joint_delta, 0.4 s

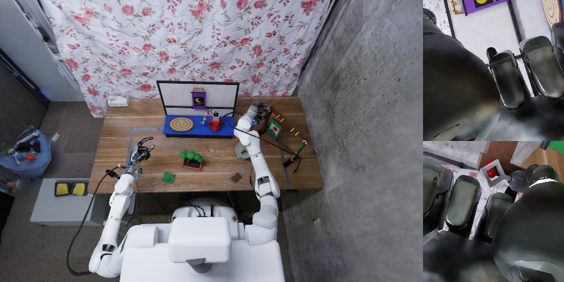R joints -19 -21 -23 -85 -125 26 59, 728 -387 251, 11 -86 -50, -99 -4 -14, 19, tips 3 -157 237, 3 -186 239, 9 -149 145, 31 -152 139, 49 -153 126. L joints 83 40 -11 -112 -46 -1 -6, 520 284 252, 42 -88 23, 84 27 -47, 72, tips -41 131 229, -42 217 227, -17 159 128, 3 162 122, 21 171 111. Camera -80 -21 1379, 48 -2 -88, -2 -100 1

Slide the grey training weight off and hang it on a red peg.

R501498500508499496494483t500501500 L500500500500500500500503t500501500
